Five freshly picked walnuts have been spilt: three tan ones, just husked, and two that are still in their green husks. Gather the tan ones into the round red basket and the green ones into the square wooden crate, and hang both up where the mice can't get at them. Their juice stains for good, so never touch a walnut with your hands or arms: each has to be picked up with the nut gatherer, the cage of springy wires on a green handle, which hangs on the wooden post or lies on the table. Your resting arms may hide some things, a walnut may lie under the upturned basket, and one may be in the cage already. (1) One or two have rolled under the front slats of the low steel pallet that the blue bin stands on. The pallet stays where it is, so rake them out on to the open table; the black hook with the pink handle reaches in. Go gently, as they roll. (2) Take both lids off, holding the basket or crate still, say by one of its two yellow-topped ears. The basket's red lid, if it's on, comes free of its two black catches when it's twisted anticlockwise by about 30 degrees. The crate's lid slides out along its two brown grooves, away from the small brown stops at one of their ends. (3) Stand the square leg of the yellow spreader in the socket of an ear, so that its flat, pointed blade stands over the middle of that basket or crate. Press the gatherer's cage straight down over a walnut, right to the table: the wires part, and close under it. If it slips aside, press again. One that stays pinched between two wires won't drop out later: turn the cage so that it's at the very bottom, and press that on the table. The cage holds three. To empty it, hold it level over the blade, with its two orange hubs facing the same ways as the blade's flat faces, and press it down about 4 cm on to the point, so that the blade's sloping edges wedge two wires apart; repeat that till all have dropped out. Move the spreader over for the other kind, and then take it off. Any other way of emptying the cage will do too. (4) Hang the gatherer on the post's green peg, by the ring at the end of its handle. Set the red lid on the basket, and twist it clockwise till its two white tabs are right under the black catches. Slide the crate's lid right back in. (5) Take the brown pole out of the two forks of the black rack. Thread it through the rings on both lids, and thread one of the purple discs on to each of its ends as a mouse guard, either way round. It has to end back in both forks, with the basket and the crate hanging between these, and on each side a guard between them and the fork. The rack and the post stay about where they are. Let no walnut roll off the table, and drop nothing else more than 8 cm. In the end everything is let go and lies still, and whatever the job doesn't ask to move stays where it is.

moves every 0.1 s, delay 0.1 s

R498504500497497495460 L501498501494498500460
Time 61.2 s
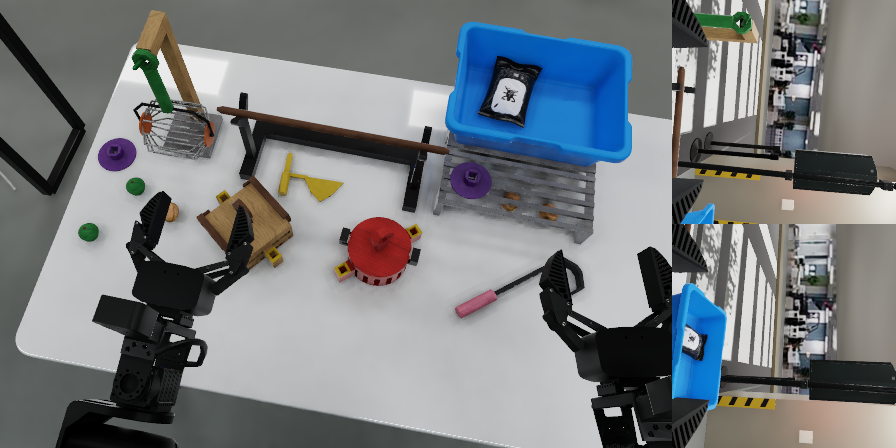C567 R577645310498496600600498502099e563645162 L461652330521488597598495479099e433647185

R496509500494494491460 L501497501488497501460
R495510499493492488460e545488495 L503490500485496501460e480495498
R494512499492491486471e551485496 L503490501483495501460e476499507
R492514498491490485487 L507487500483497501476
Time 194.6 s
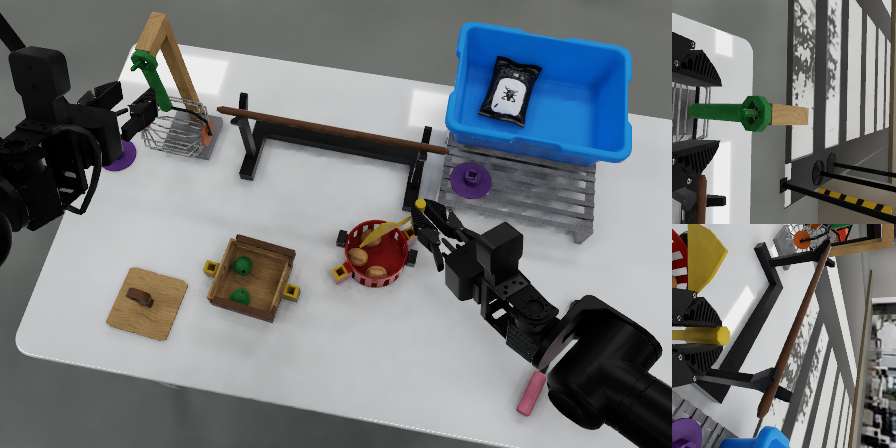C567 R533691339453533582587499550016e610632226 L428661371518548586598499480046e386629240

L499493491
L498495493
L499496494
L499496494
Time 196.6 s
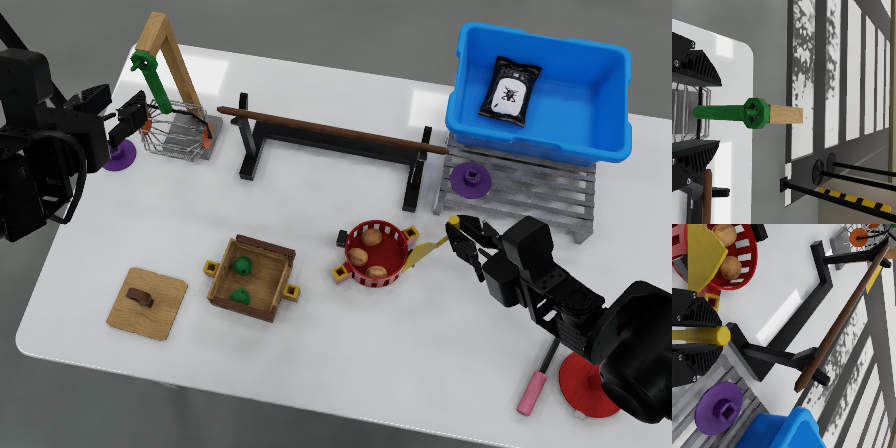C567 R548697331455556570579488560016e619619224 L428657367518549585598500480046e384627236

R522502492495496491490
R521503492495496491490
R525509485491494488490
R522503492495497491490
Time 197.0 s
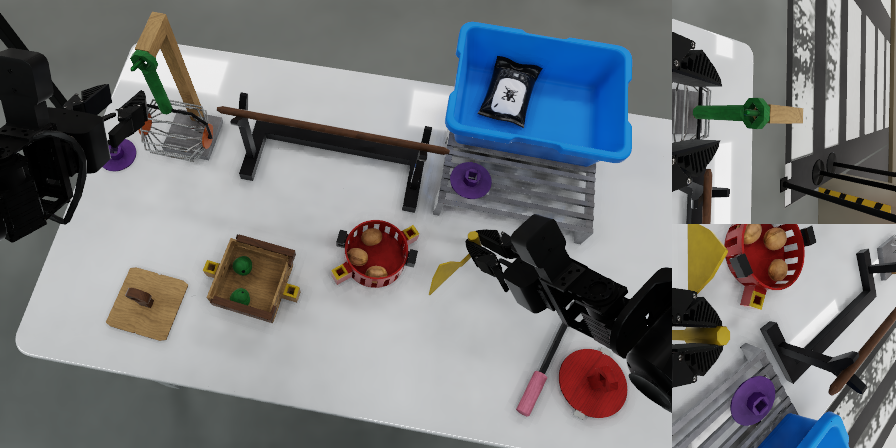C567 R559700326461570559572483567016e622614224 L428657367518549585598500480046e384627236

R520502493495496491490e503495499
R527508487491494487490
R520503494495497491490
R516502496495496491490
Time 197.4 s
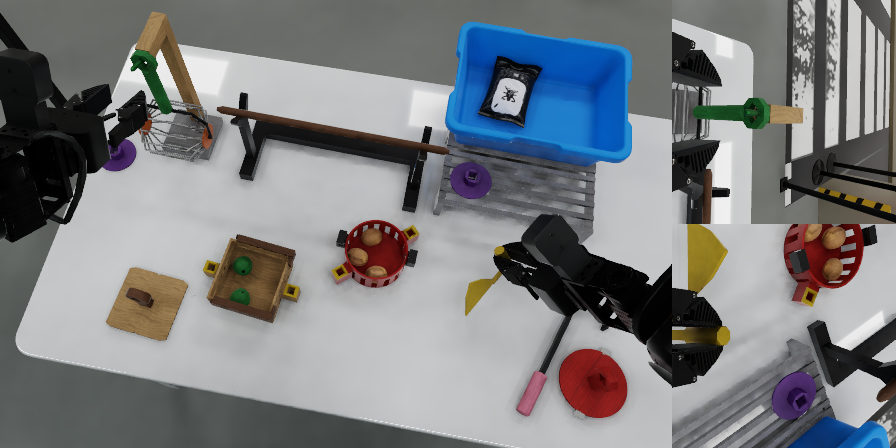C567 R568701323468580551565479573016e623611225 L428657367518549585598500480046e384627236

R521508491491494487490
R521507496491493485490
R517508498490493486490
R513508500490493486490
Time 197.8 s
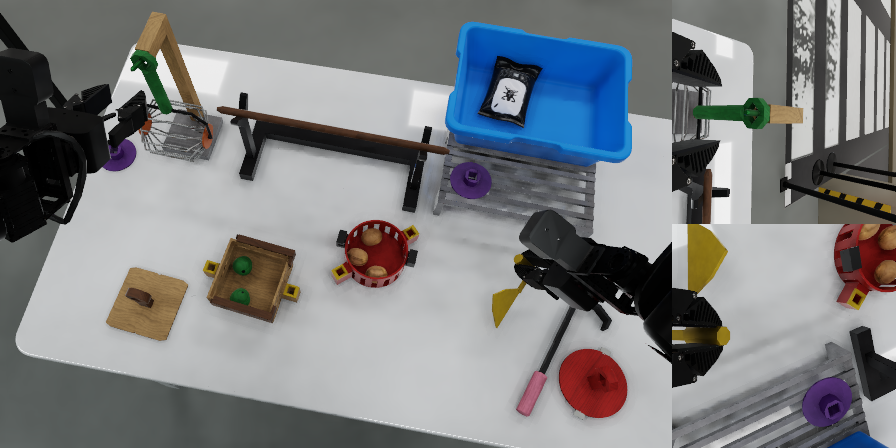C567 R577705319482591536553478582016e621609232 L428657367518549585598500480046e384627236

R511508503490493485490
R507508505490493485490
R507508506491493485490
R507509506490493484490
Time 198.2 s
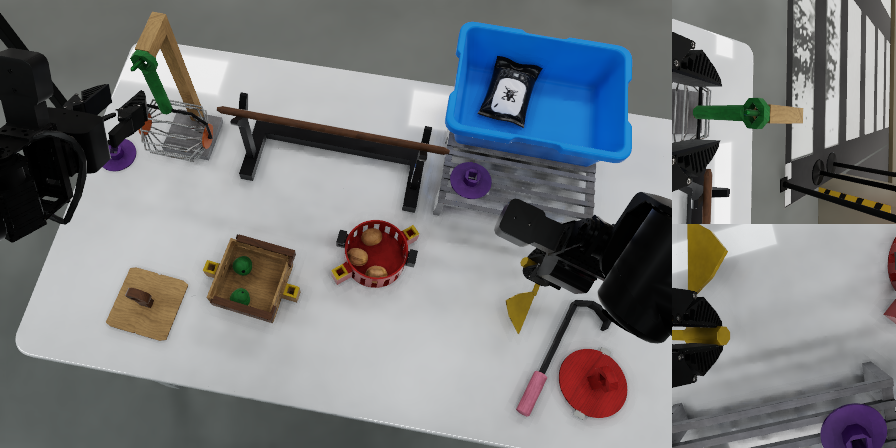C567 R581709320499598522540480590016e614608245 L428657367518549585598500480046e384627236

R508509506490493484490
R508508507490493484490
R510508506490493484490
R509508507491493485490e467501527
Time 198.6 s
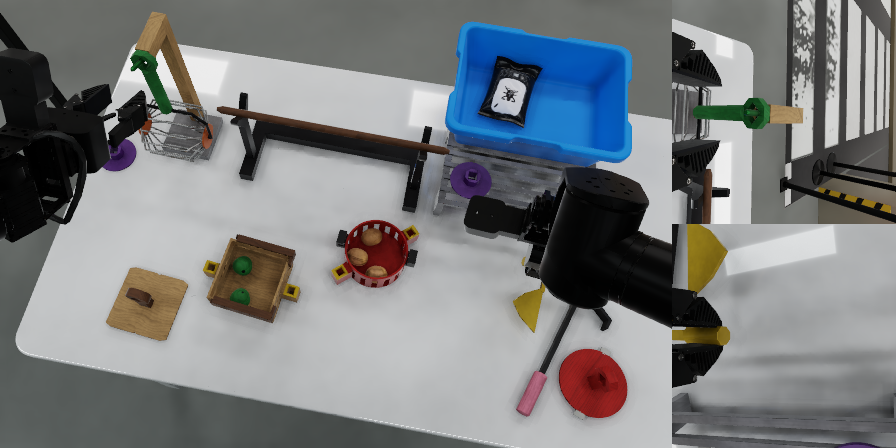C567 R583712322520598508526487596016e602607259 L428657367518549585598500480046e384627236

R510508507491494485490
R507514504494496490490
R505518504497498494490
R505520500499500497490
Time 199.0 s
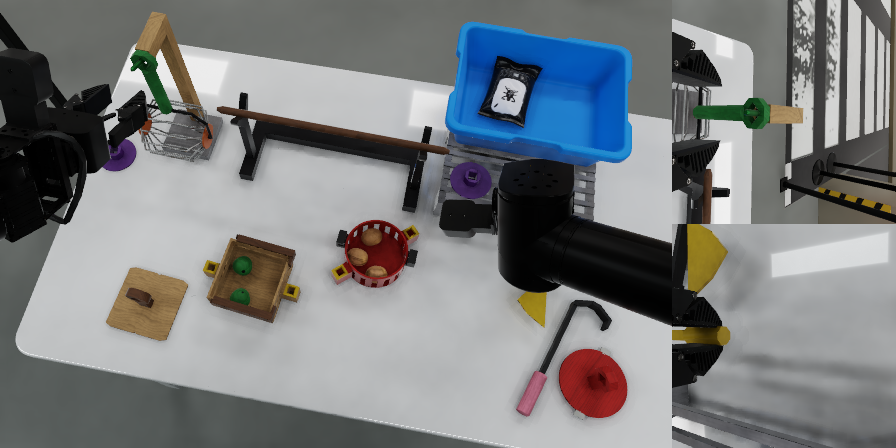C567 R586717324534594501519493598016e591609266 L428657367518549585598500480046e384627236

R501519499
R501510500500500500524
R499502501500500500524
R499499502500500500520
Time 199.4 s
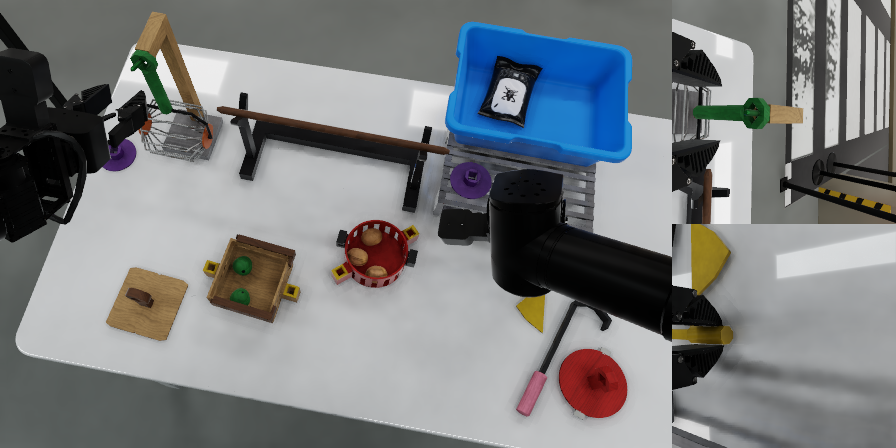C567 R587722324534594500519493598031e588612266 L428657367518549585598500480046e384627236

R499500501500500500508
hold
R498500501
hold
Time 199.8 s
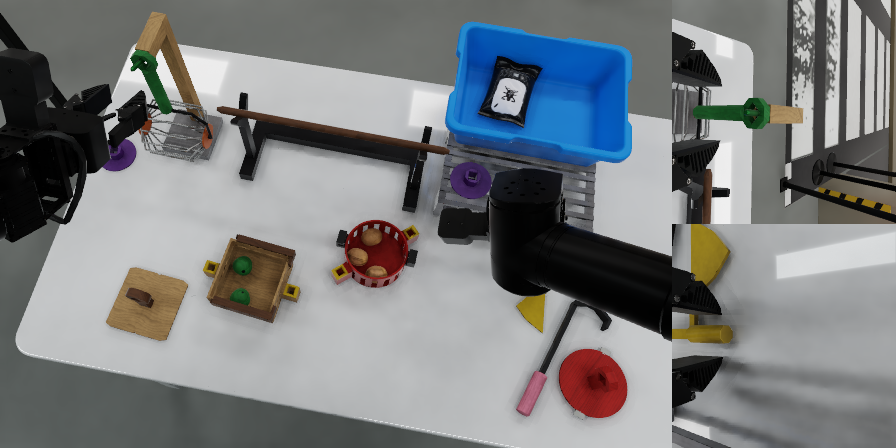C567 R586722324534594500519493598038e588612266 L428657367518549585598500480046e384627236

hold
R495484500
R489469500
R489456502
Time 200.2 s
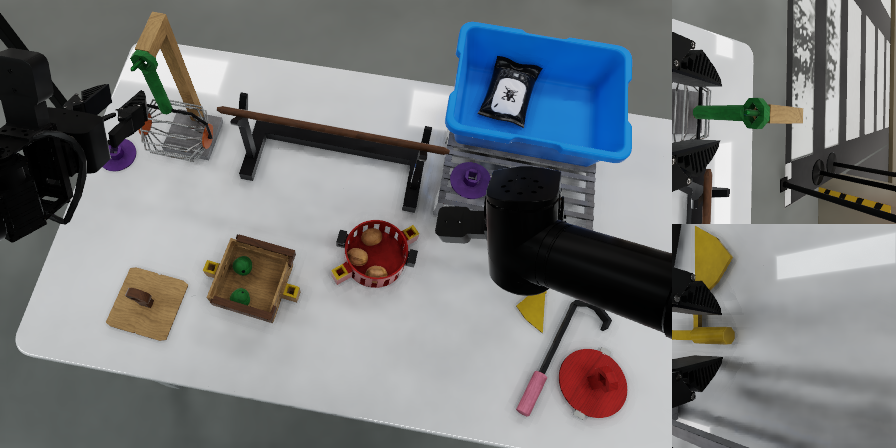C567 R584716324534594500519493598038e589608267 L428657367518549585598500480046e384627236

R492452501
R496470501
R499491501
R501501497
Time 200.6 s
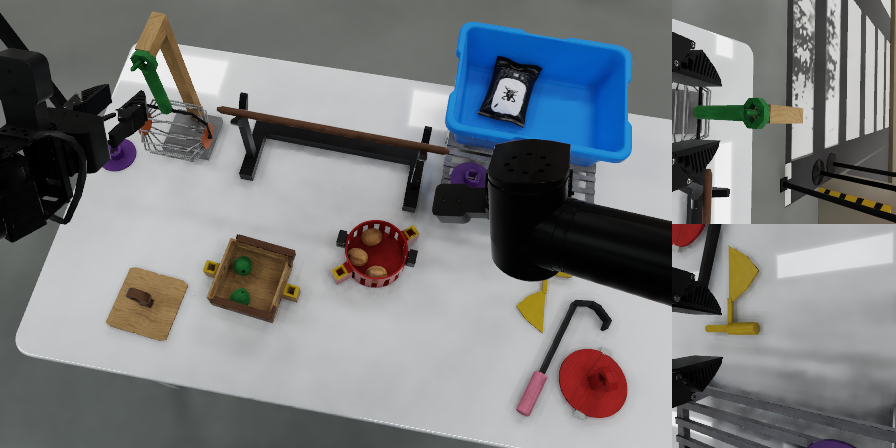C567 R581704325534594501519492598038e592601268 L428657367518549585598500480046e384627236

R502501498
R502501498
R502501498
R501500498
hold
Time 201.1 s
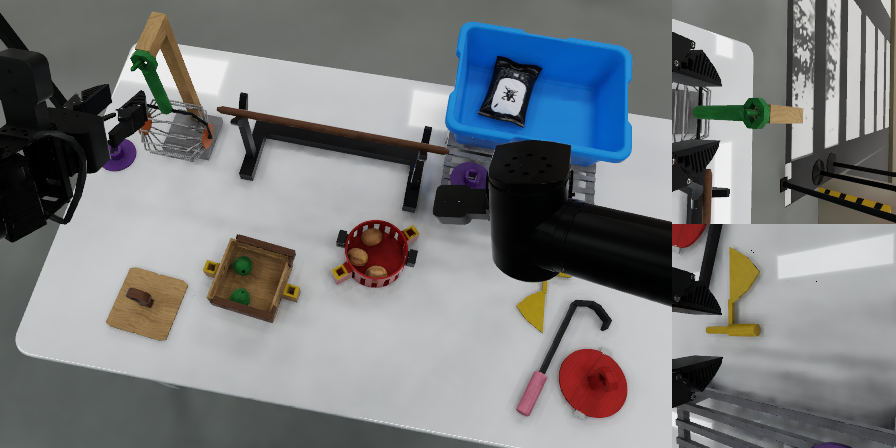C567 R582704324534594501519493598038e593601268 L428657367518549585598500480046e384627236

hold
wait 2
R504500491500505503506 L502504495497495497500
R507499483501510506506 L504507490495491493500
R510499477502513509505 L509507487494489490500
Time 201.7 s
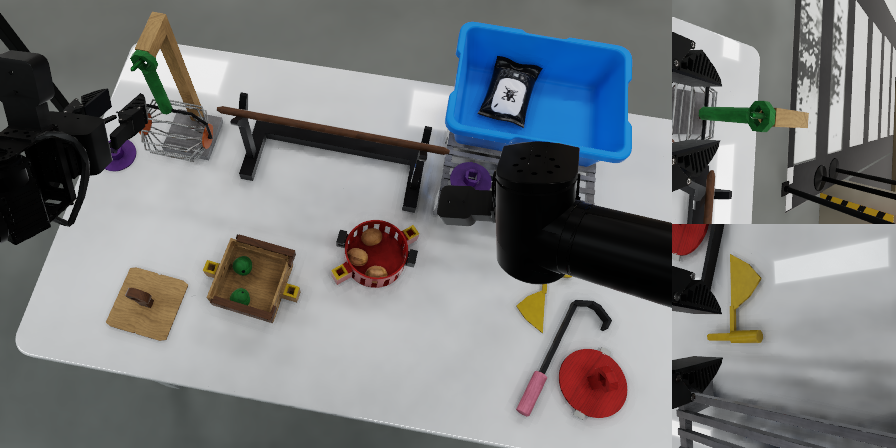C567 R584704320531595498527493596042e597601265 L428659364515552584599494486046e386630235

R508499475502514510500 L508507485493487490500
R510499474502516510500 L509507485493487489500
R508499474503516510500 L509507486493487489500
R509499474504517508500 L508508485493486489500
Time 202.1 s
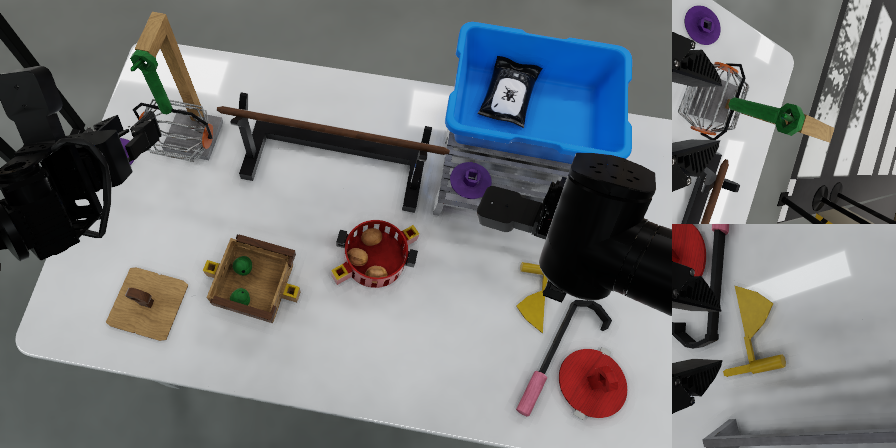C567 R589703309517599496548495587044e608605254 L431663358506560580597479508046e394639233

R508499474504517508500 L509507485493486489500
R508499475503517507500 L509507485493487489500
R510498475503517506500 L509507486494487489500
R509498475503517505500 L509509486494486489500
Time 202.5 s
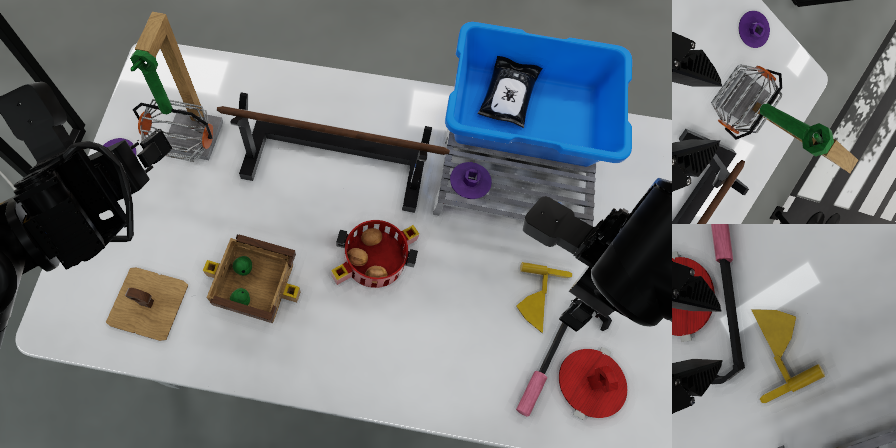C567 R593703298506600498569497572044e617609240 L434666351500567574589467530046e404646231

R511498475503518504500 L511510484493486489500
R513497479504519503500 L511509484492487489500
R516497478503519502500 L511508485493487489500
R516499476501519501500 L511508486493486489500
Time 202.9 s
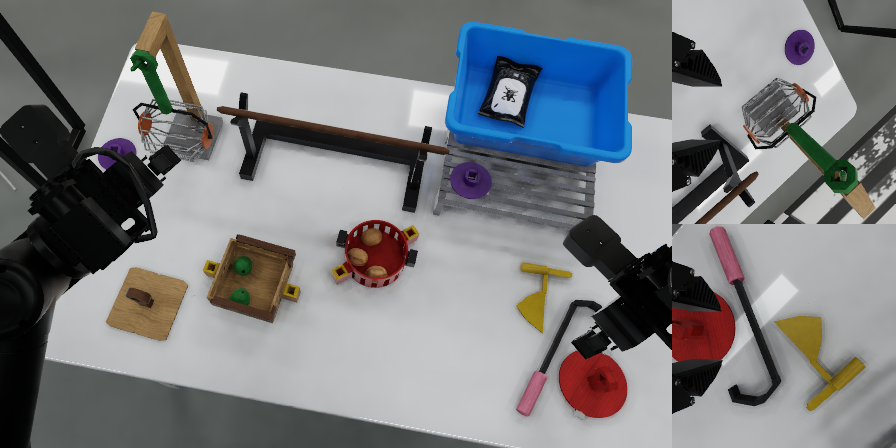C567 R597702287501600500586499552044e622611228 L437671344496575566575459552046e413652228

R515499476501520501500 L512510485493486489500e515506494
R515499475500520501500 L515510486493487488500e510504495
R517499475500519500500e513480474 L517513485492487489500
R511501485500511499500e510480486 L522514486493487489500
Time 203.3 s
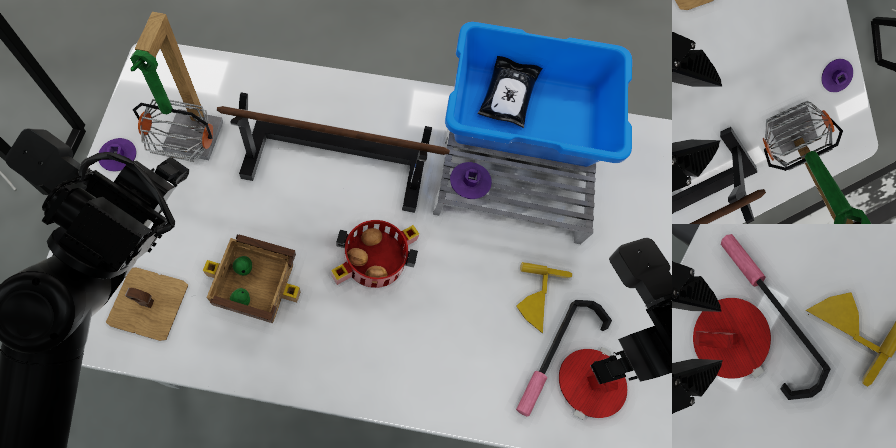C567 R602701277499600501597501525044e625610219 L441676338496583556555455570046e420655227

R507502494499503498500 L525513488493487489500e517505499
R498500501 L528515489493486489500e483495509
L530516490493487489500
L533520488492488490500
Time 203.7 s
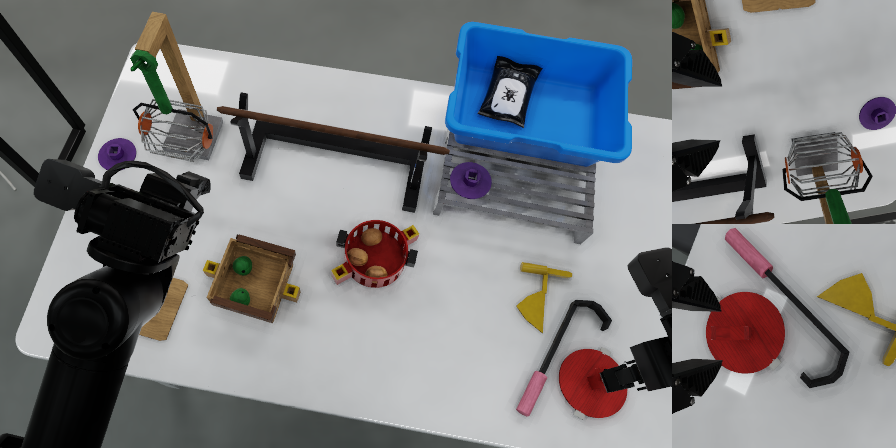C567 R604702276500600500597500523044e627606216 L452681333500588547530455584046e419653231

Re502493501 L532519489492488491500e466476548
Re502492502 L522512493495494495500e484485532
L521512494495494495500
L526516493494488491500
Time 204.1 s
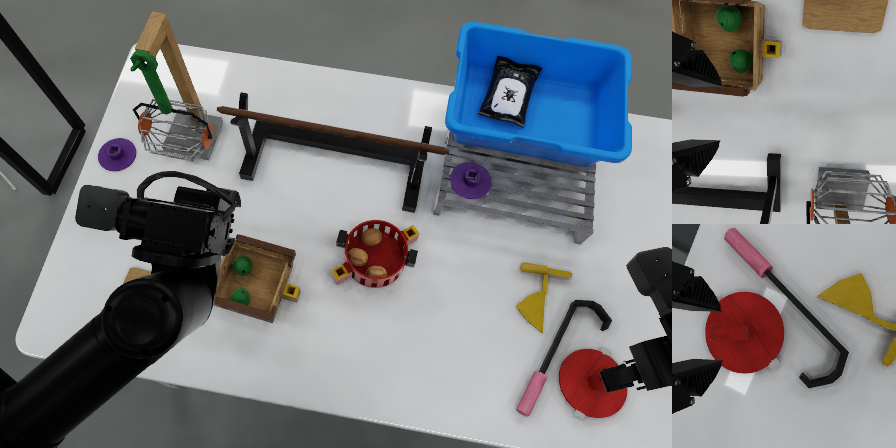C567 R604702276501600500597499523044e627605217 L462687330504592539513461591046e409647244

L520511495496492495500
L521511494495493494500e510498518
L525514494494489492500
L519511495496492494500
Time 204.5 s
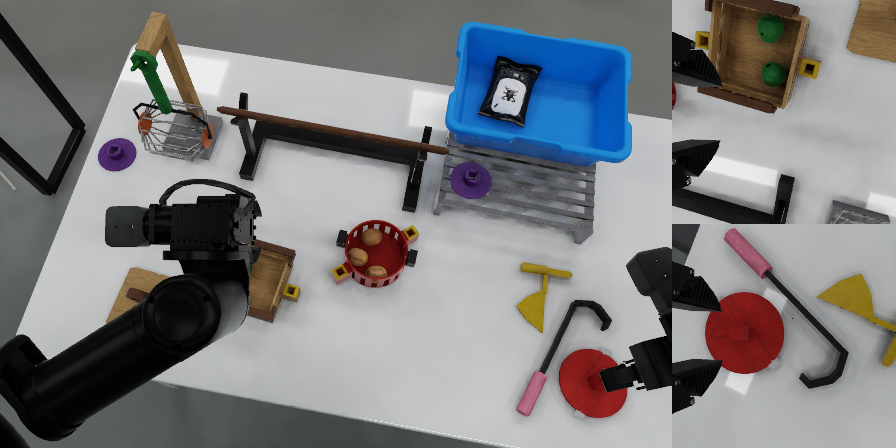C567 R604702276501600500597499523044e628604217 L471692327509594533495468594046e414647250

Re502492501 L520512494495492494500
Re502492501 L525515493493488491500e522505508
L520511494495492494500e514501509
L518510496496492495500
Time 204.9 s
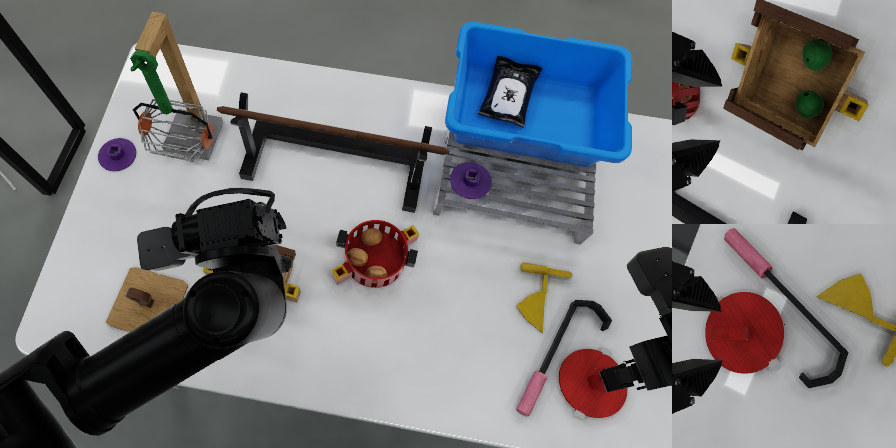C567 R604702276501600500597499523044e628603217 L480697324515595527481476595046e423650252

L526515494494488492500
L520511494496492494500
L515511495496492495500
L517512495495490493500
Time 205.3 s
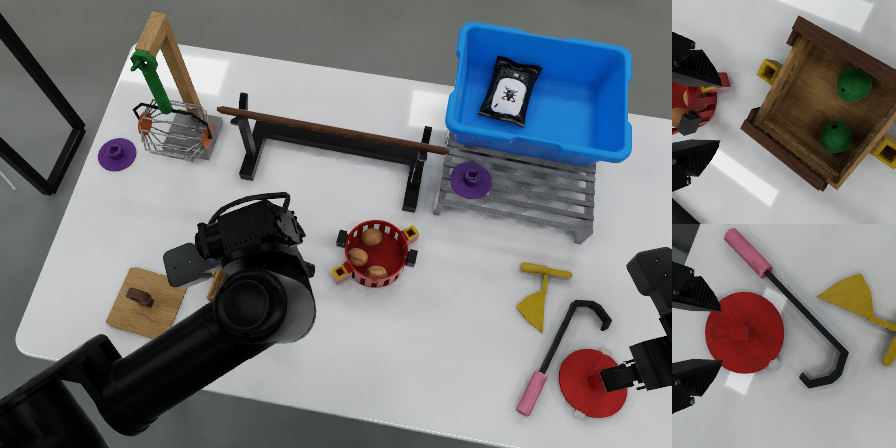C567 R604702276501600500597499523044e628602217 L488702322521595524467484593046e431652251

L520512493495491493500e517504497
L509507497497495497500e506500502
Re502493501 L508504499498496498500
Re502493501 L510506498498495497500
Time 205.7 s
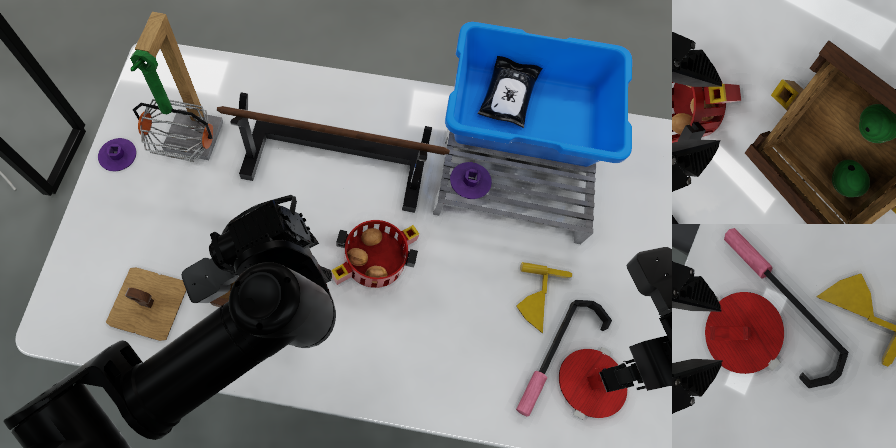C567 R603702276500600500597500523044e628602217 L494705321525594521458491590046e436654250

L510507496497496497500
L506506496497496497500
L506504498498496498500
L506505498498497498500
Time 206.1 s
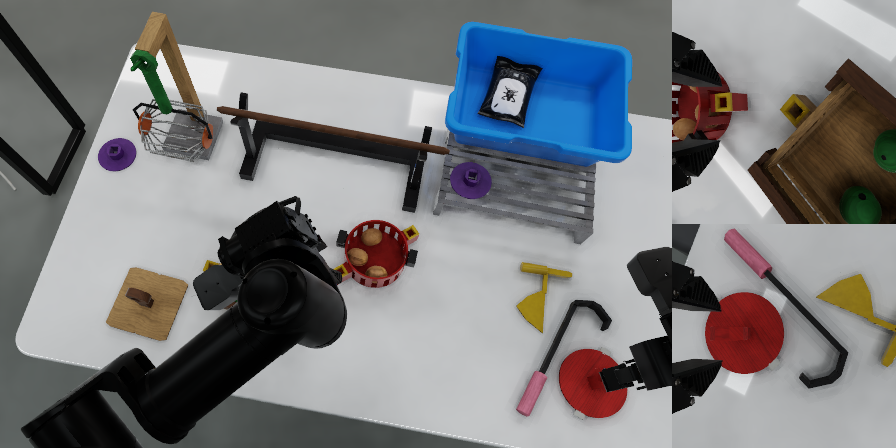C567 R604702276501600500597499523044e628601218 L497707319528594519453496588046e440655248

L506505498499497498500
L505505498499497498500e503500500
L505504498e501499503
hold
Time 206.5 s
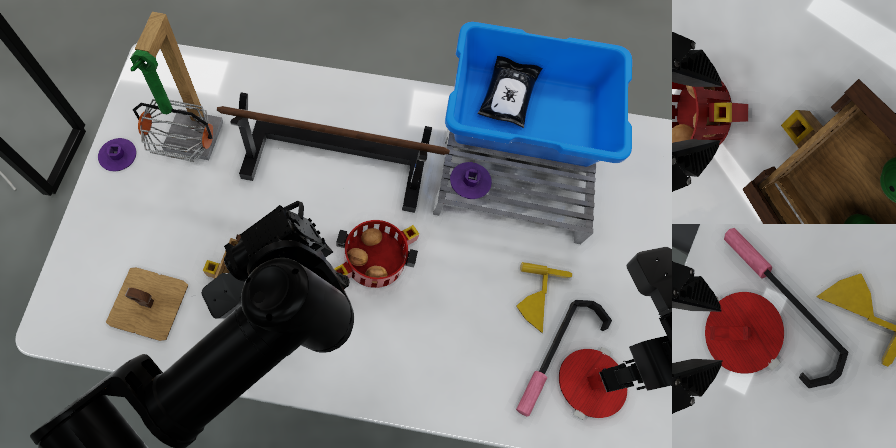C567 R604702276501600500597499523044e628601218 L499709318530594518450499587046e442655247

hold
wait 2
R499511500 L503512500499499501500
R499521500 L505524499
R497526498 L506529499
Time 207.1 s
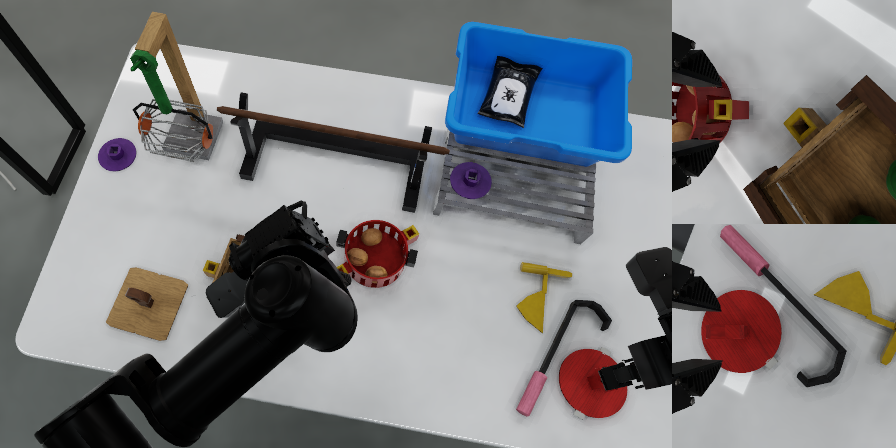C567 R604705276501600501597499523044e628602218 L501713319530594519450499586046e444655247

R498525499500499501500 L505528501
R498520499 L503516501499500500463
R499516498 L500506499499500501463
R499509499499500500462 L499501500499500500471
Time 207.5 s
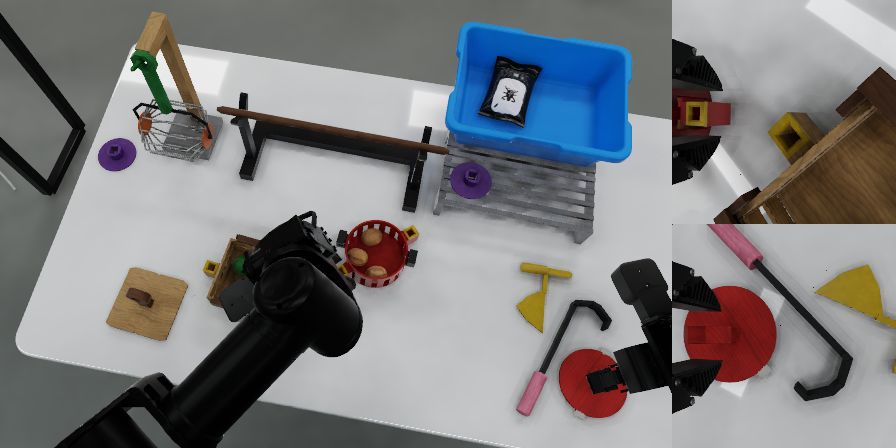C567 R603713276500600501597500523044e627605219 L502720320529594518450499586021e448656244

R499504499499500500462 L500501499499500500488
R499501500500500500471 L500501500500500500490
R500500500500500500490 L500501500500500500490
R500501500500500500493 L500501500500500500490
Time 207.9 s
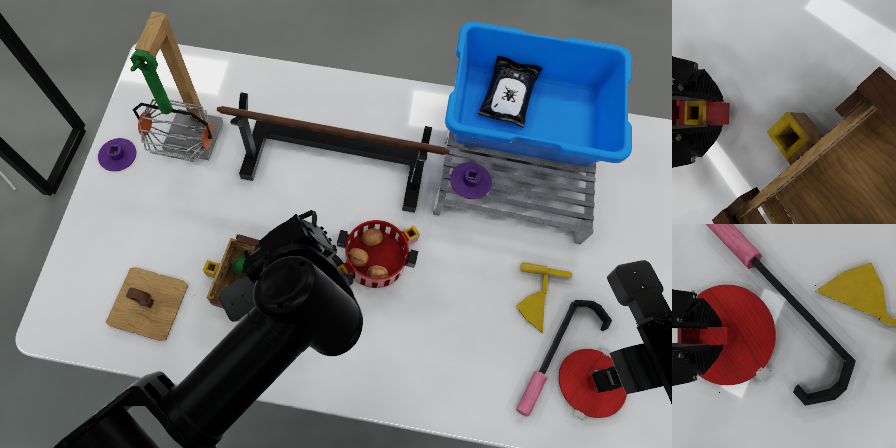C567 R603714276500600501597500523014e627605220 L502720319529594517450500586020e448656244

R500501499500500500493
R500501499500500500493
R500489499
R500479499
R502478503 Le495499505
R501481504 Le494499506
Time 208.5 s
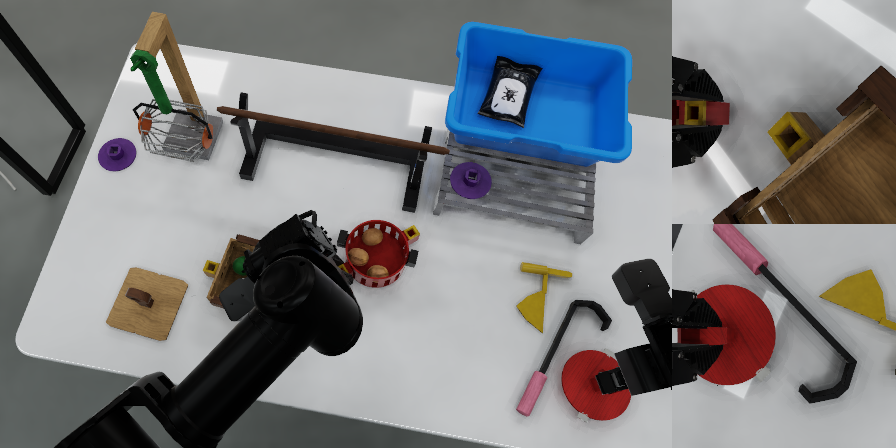C567 R603709275499600500597501523014e627603219 L503720320530594518449500586020e447656245

R501484502
R501486503
R501489502
R501491502
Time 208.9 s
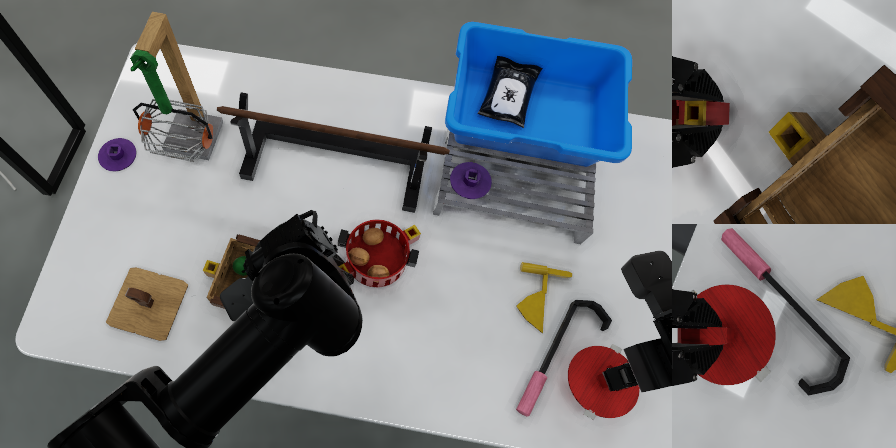C567 R603703276499600500597501523014e628601218 L503720320530594518450500586020e446656246

R501491501
R501491501
R501491502
R501493502
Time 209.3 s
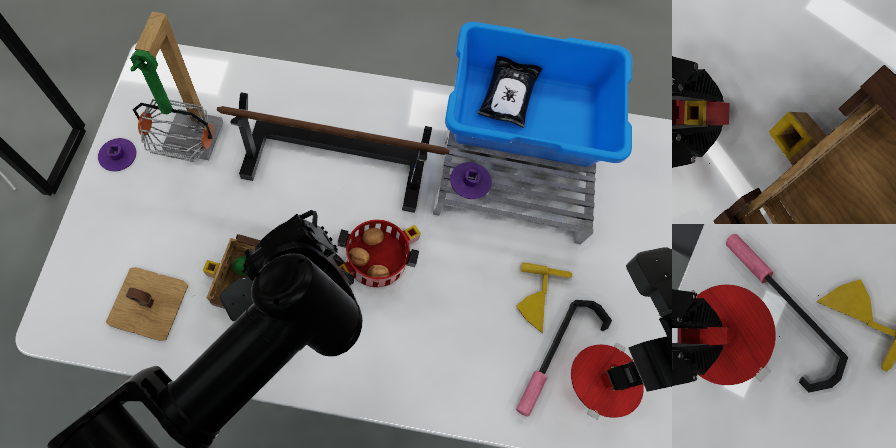C567 R603700276499600500597501523014e628600218 L503720320530594518450500586020e446656246

R501496502 Le495499505
R501498501 Le495499505
R501498501
R501498501
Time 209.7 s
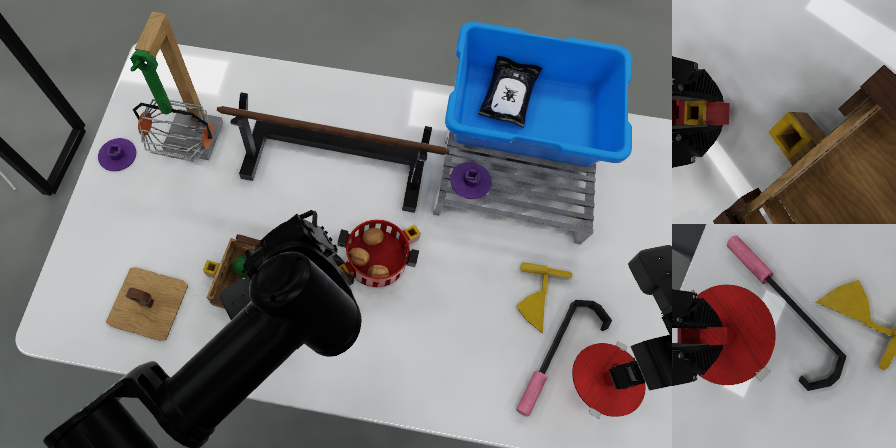C567 R603700276499600500597500523014e629600218 L503720320530594518450500586020e445655247

hold
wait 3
R487490508500503500490
R474479516500506500490
R469482521501507500490
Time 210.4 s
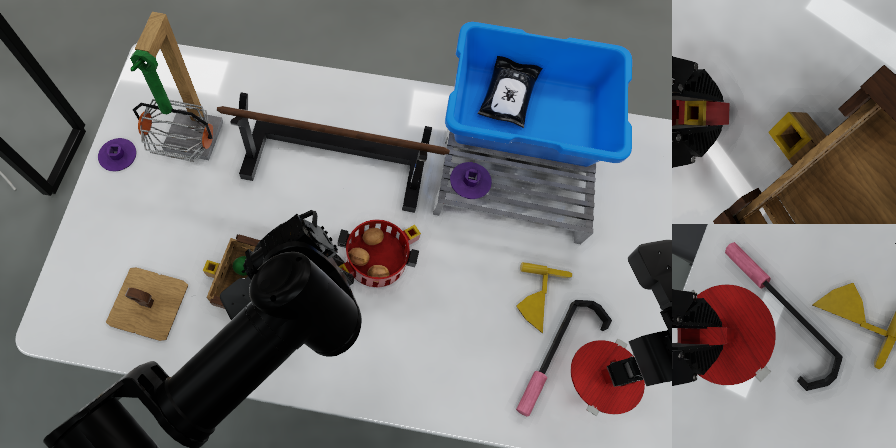C567 R597695279500600500598500519014e628600220 L503720320530594518450500586020e445655247

R472489520500507500490
R471493517500507500490
R482496512500505500490
R480500511500504500490
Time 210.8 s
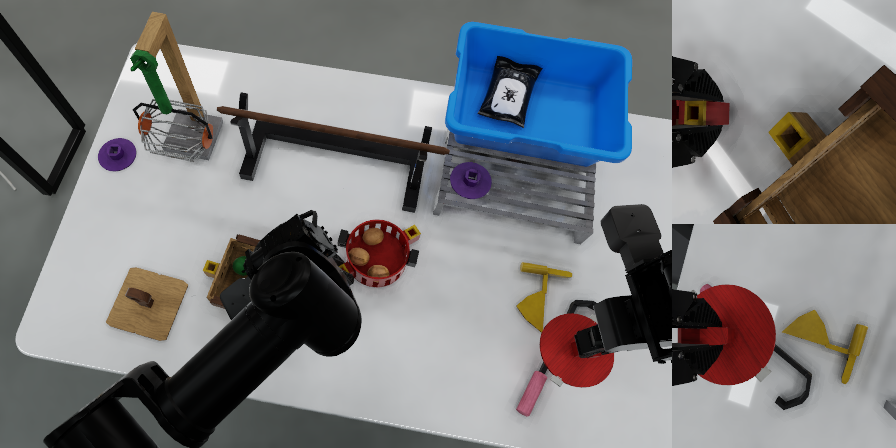C567 R587691285500600501600500509014e625603227 L503720320530594518450500586020e445655247

R474501516500507500490
R466501518500507501490
R479501512500504500490
R479502512500504500490
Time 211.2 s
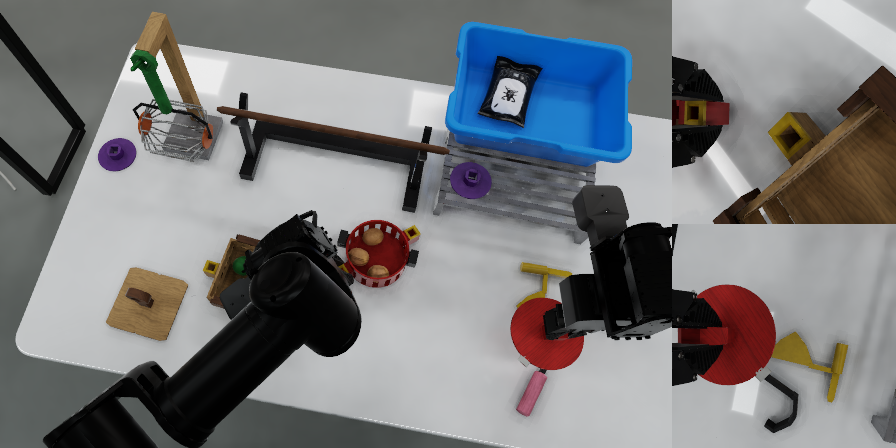C567 R577690292500600501600500501014e622606233 L503720320530594518450500586020e445655247

R474502516499507500490
R467501518499507501490
R480501512500505500490
R480501512500505500490
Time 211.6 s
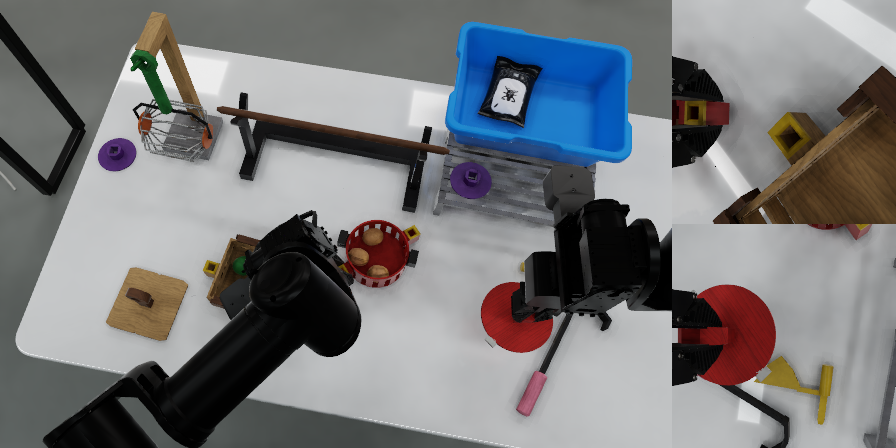C567 R567691298500600501600501491014e617609240 L503720320530594518450500586020e445655247

R473501515500507500490e488500520
R466501518500507500490e484500524
R480501512500504499490
R479502511500504500490
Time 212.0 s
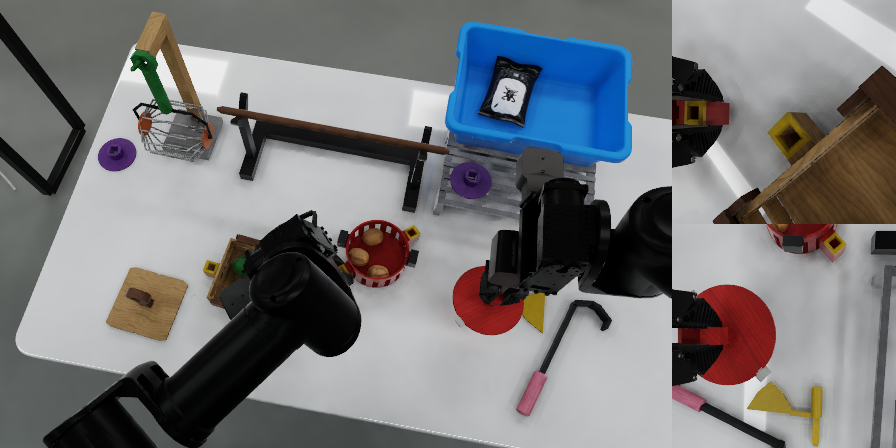C567 R556690304500600501599500483014e612610247 L503720320529594518450500586020e445655247

R475502516500507500490
R466501518500507501490e480499524
R479501511499505500490e488492518
R481500512500504499490
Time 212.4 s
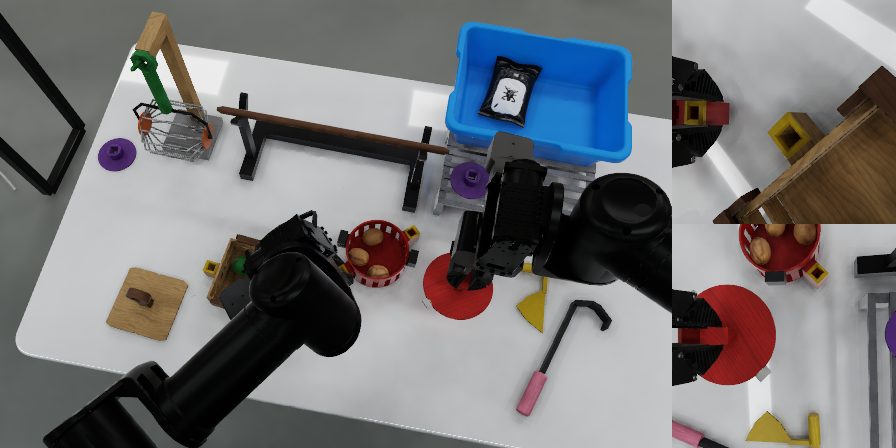C567 R546690310499600501597501474014e605611254 L503720320529594518450500586020e445655247

R475502517500507499490
R467501518500507500490
R480501512500505500490e485494515
R480503512500505500490e484493515
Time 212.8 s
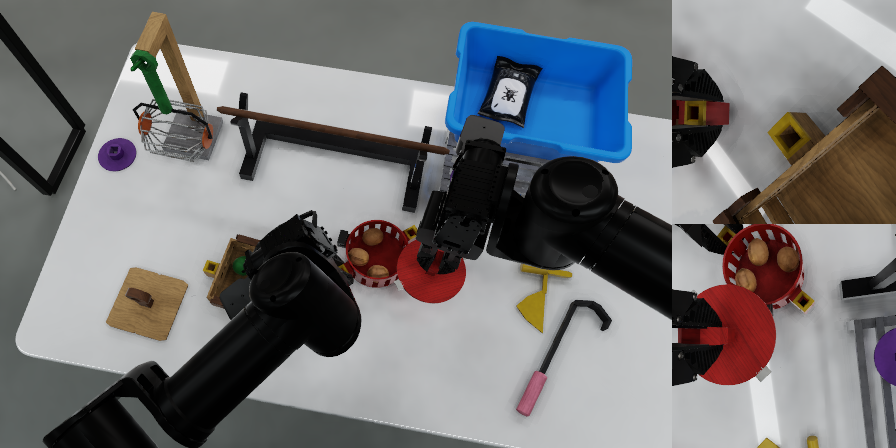C567 R535691316499600501594501465014e597611261 L503720320529594518450500586020e445655247

R477505517500507499490
R469506516500506500490
R481505512500505500490
R486508508500504500490
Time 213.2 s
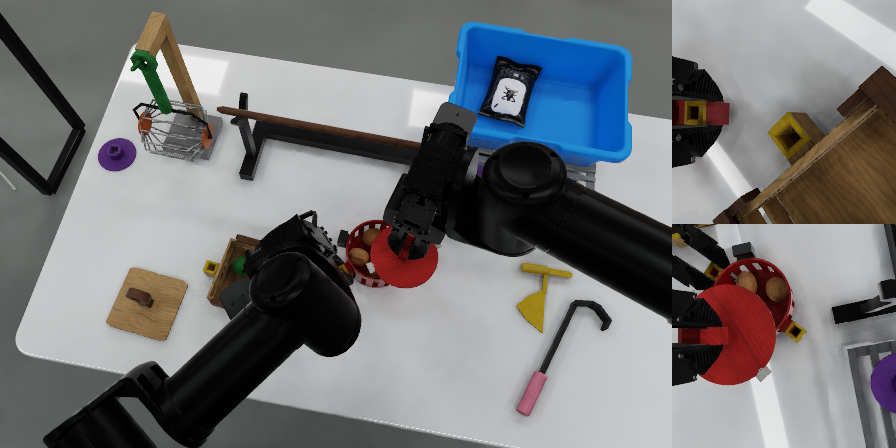C567 R526692322500600501591501458014e589610266 L503720320529594518450500586020e445655247

R487510508500504500490e484497509
R485510507500503500490e483496510
R491508508
R492507505500502500490
